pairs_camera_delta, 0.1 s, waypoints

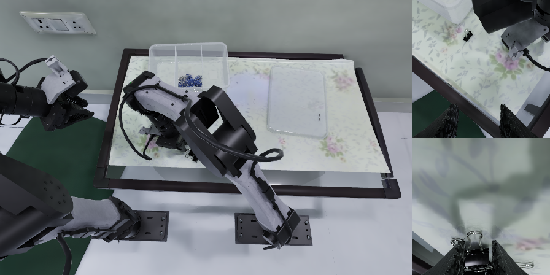R -71 28 680, 32 56 76, 33 -82 46, 23. L -296 -69 523, 47 1 88, 57 76 -31, 36. Camera 662, 0 -38 -93

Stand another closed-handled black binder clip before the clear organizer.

R: position x=+5 y=+6 z=+2 rotation rx=-1.3 ry=+1.0 rz=-0.1 grip=-1 | L: position x=+0 y=+0 z=+1 rotation rx=+0.0 ry=+0.0 rz=-0.9 grip=+2
